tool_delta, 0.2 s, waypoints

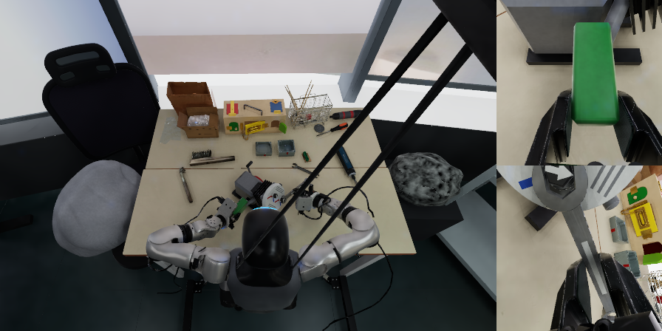R 183 961 468, -66 47 59, -15 -85 50, 14. L -59 984 392, 50 62 60, 77 -1 -64, 30. Camera 1061, -1 85 53, 100 1 0

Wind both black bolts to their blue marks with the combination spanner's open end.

R507486500501502526486 L500500500500500500470
